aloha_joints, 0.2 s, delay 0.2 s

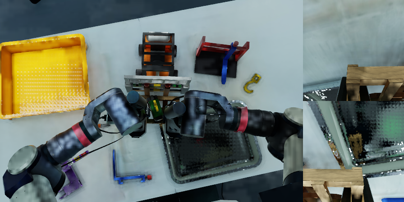R joints -50 -40 53 -112 -43 80 84, 272 -64 75, 6 20 -98, -97 23 -2, 14. L joints -60 37 -55 -100 53 81 -54, 296 39 75, -3 -19 -98, 97 -23 2, 14. Camera 172 24 992, 20 -4 -98, -19 -98 0
[-1.045, 0.652, -0.956, -1.747, 0.932, 1.409, -0.944, 0.29, -0.876, -0.699, 0.922, -1.952, -0.757, 1.398, 1.460, 0.29]

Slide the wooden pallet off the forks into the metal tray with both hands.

[-1.044, 0.656, -0.953, -1.763, 0.934, 1.418, -0.953, 0.00, -0.877, -0.702, 0.918, -1.964, -0.761, 1.408, 1.465, 0.00]
